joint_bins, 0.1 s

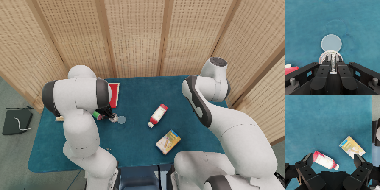R joints 0 -41 -1 -153 1 112 46, 331 -250 318, 0 3 -100, -100 3 0, 85. L joints -24 9 37 -153 -56 133 112, 347 248 58, -5 -55 -84, -100 8 0, 7. Camera -181 16 1134, 56 3 -83, 7 -100 2

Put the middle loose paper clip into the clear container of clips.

128 128 128 128 128 128 128 255 128 128 128 128 128 128 128 1
